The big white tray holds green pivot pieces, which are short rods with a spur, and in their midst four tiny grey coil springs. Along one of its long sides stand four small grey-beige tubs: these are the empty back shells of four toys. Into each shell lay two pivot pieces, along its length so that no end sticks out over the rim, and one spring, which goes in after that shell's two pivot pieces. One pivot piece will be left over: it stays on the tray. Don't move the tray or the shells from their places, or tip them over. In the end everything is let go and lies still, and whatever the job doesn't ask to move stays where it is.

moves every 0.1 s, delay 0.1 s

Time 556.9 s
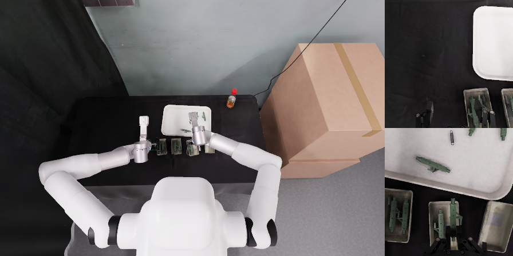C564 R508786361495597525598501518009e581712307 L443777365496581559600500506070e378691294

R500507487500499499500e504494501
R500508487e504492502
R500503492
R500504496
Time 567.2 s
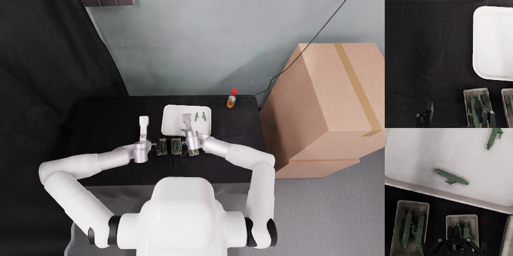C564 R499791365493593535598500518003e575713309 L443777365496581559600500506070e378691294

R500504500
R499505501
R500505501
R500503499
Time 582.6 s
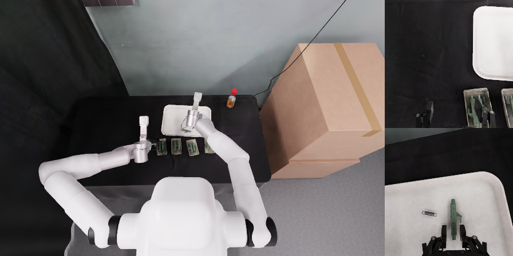C564 R510795409510587549598500480021e545710314 L443777365496581559600500506070e378691294

R501506500
R501505500
R501503501501500500494
R502502501501500500494
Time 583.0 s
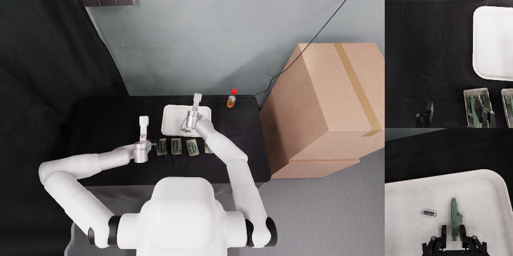C564 R510797409509587549598500480020e544711314 L443777365496581559600500506070e378691294

R502502500500500500489
R502501501500500500491
R502500501500500499492
R501500500500500499495
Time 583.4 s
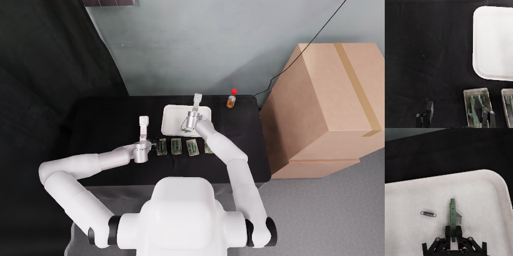C564 R510798409509587549598500480009e544711314 L443777365496581559600500506070e378691294

R501500500500500500495
R501500500500500500495
R501499501500500500504
hold
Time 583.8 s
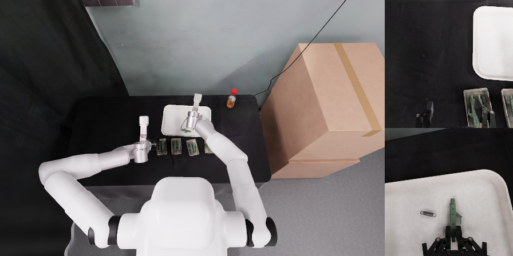C564 R510798409509587549598500481009e545711314 L443777365496581559600500506070e378691294

hold
hold
R500490500
R500480499
R505471489501498500500
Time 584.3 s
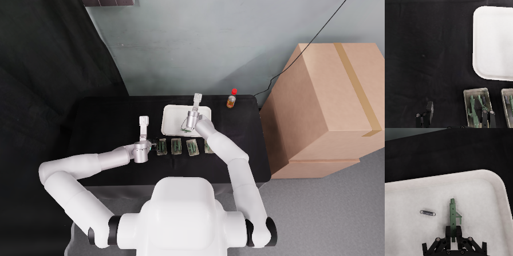C564 R511794408510587548598500480009e550710314 L443777365496581559600500506070e378691294

R509468479502496500500
R513479472502496501500
R512490468501496501500
R513498467500496500500
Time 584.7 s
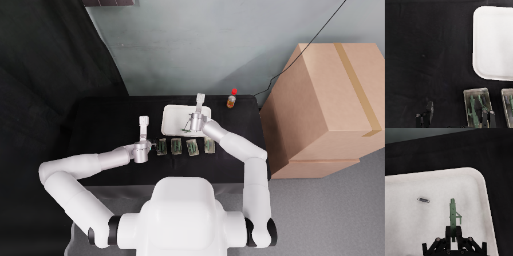C564 R516785398508586551599500485009e568708313 L443777365496581559600500506070e378691294

R514500467500496500500
R515501466501497500500
R515502467501497500500
R514502466500497500500
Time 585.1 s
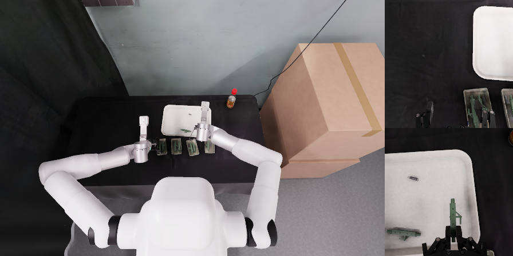C564 R521785385505585553599500490009e582707308 L443777365496581559600500506070e378691294

R515501466500497500500
R514501467501497500500
R515503466501497500500
R515504466500497500500
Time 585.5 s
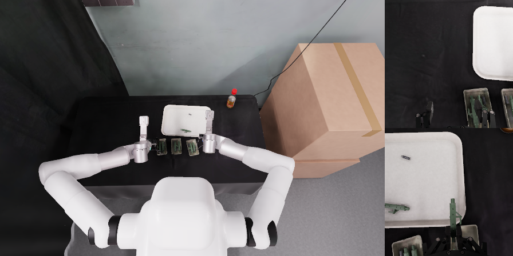C564 R527785372503584554600500494009e593707302 L443777365496581559600500506070e378691294

R514504470500497500500
R508502481
R505506485
R505508487500498500500
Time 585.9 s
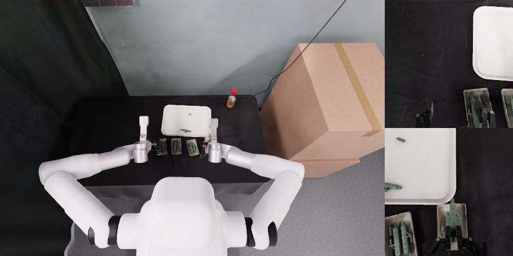C564 R531786364502584555600500496009e600707297 L443777365496581559600500506070e378691294

R506510486
R505508489
R502508493
R500508497e499497502
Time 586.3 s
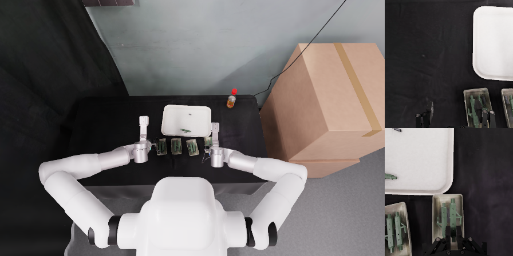C564 R532789360501584554600500498009e601707295 L443777365496581559600500506070e378691294

R500508498e498497503
R500506500
R500506501
R500507500
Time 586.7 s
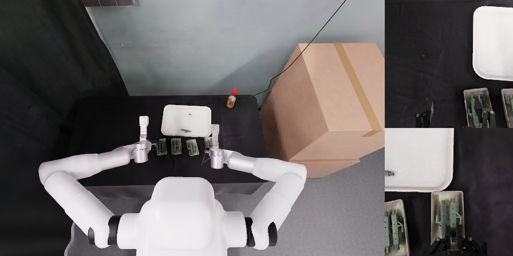C564 R532792360501584554600500498009e601707295 L443777365496581559600500506070e378691294

R500505499
R500503499
hold
hold
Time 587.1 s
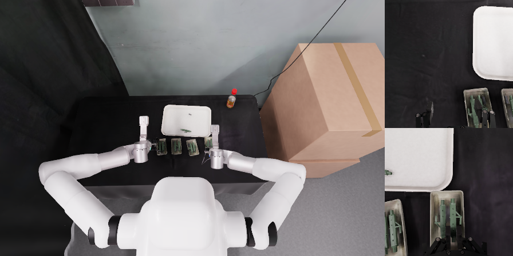C564 R532793359501584554600500498009e600707295 L443777365496581559600500506070e378691294

hold
hold
R500500499500500500514
R500500500500500500506
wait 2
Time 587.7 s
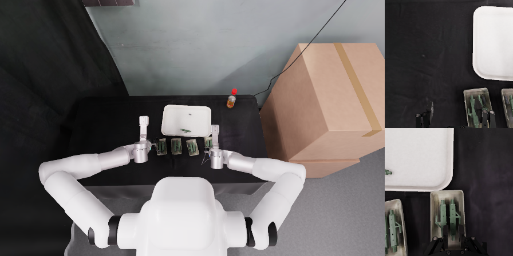C564 R532793359501584554600500498016e600707295 L443777365496581559600500506070e378691294

hold
hold
R499490502
R497480504
R490480518503496501512
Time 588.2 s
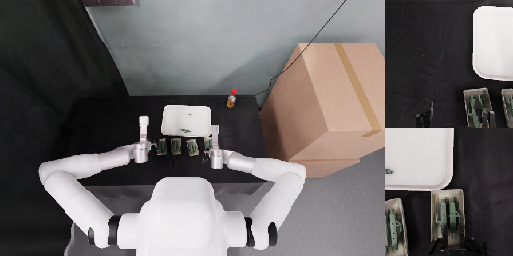C564 R532790359501584554600500498016e600707296 L443777365496581559600500506070e378691294

R485487529504492501513
R486492530503493501509
R486493531503493501500
R484496533504492501500
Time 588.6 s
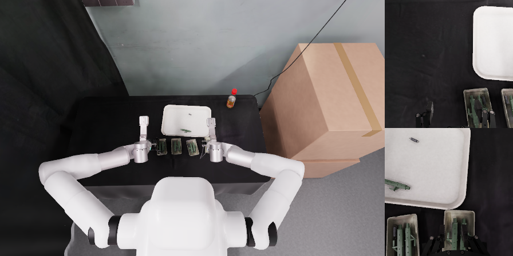C564 R526787370493582557600501510027e597705299 L443777365496581559600500506070e378691294

R483497535504492501500
R490498522502496500500
R491498522503496500500
R486498528503493500500
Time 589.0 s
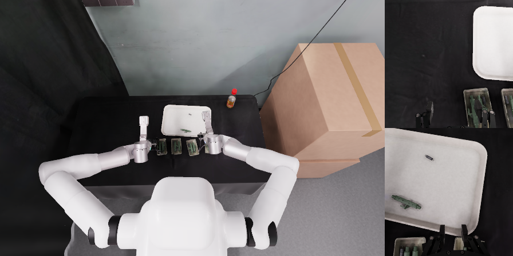C564 R520787381487579559598502519027e592705303 L443777365496581559600500506070e378691294

R484498533503492500500
R490497522503496500500
R491498522503496500500e489504505
R486499528503493501500
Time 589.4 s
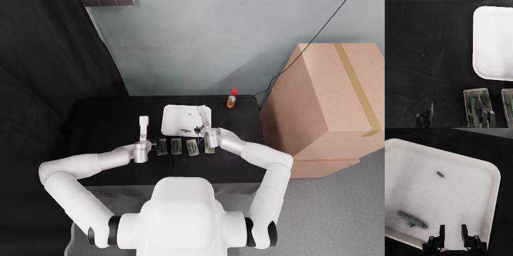C564 R515786391481577561596501528027e586705307 L443777365496581559600500506070e378691294

R483500533503492502500
R491499521502496500500
R492498522502496500500
R486499528502493501500
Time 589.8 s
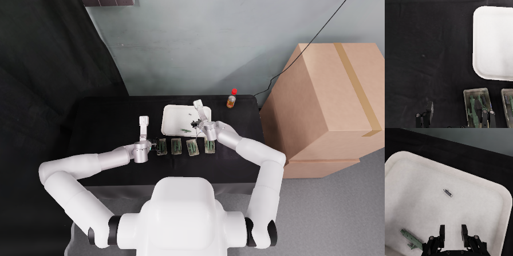C564 R509787401474575561593502537027e579706310 L443777365496581559600500506070e378691294

R486498532503493500500
R492498522503496500500
R493500518502497500500
R493502517502496500500
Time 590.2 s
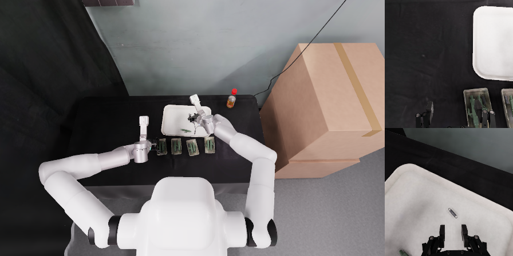C564 R505787411468573561589501545027e571706313 L443777365496581559600500506070e378691294

R492502516502496500500
R495502513
R498501507
R498503505501498500500
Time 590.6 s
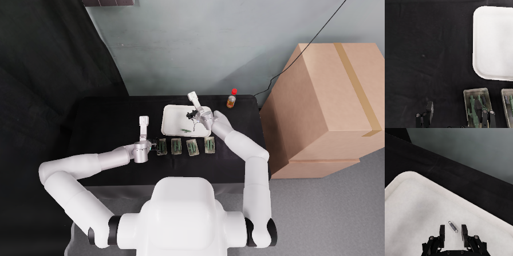C564 R502787416466572561588501548027e564707315 L443777365496581559600500506070e378691294

R498505505
R498506505501499500500
R497505505501498500500
R499503503
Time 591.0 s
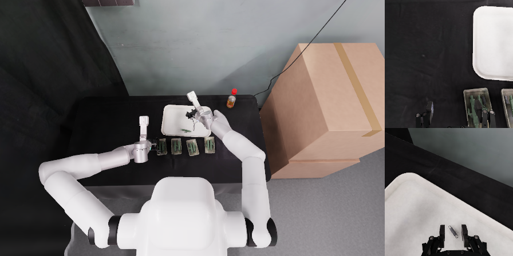C564 R501790418464571561586500551027e561708315 L443777365496581559600500506070e378691294

R500504502
R500506502
R499505501
hold
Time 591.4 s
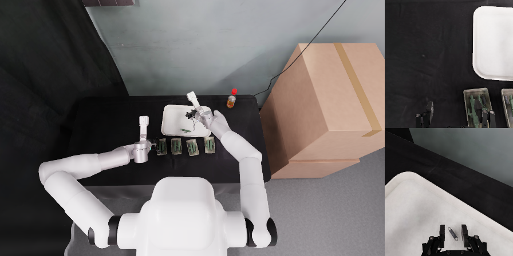C564 R501791419464571561586500551027e558709315 L443777365496581559600500506070e378691294

hold
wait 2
R500504500
R500508500
R500510499500499500500
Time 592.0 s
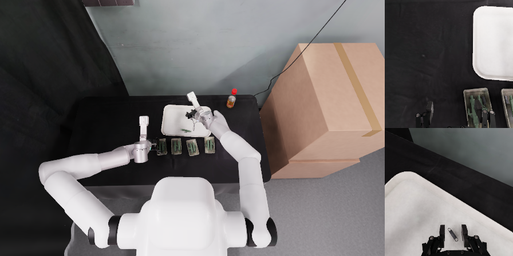C564 R501793419464570561586500551027e557710314 L443777365496581559600500506070e378691294

R501508499
R501507500
R500507500
R500505500
